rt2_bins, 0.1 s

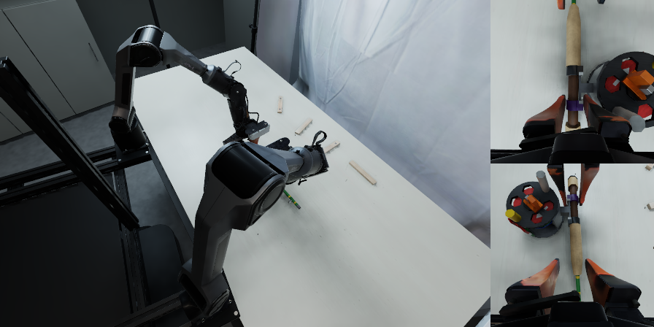R 325 -123 74, 1 47 -88, 100 -3 0, 43. L 327 28 39, 2 -40 -92, -100 -4 -1, 28. Camera 14 -423 688, 33 51 -79, 84 -54 1

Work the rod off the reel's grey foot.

0 128 128 128 128 128 128 145 128 128 128 128 128 128 255
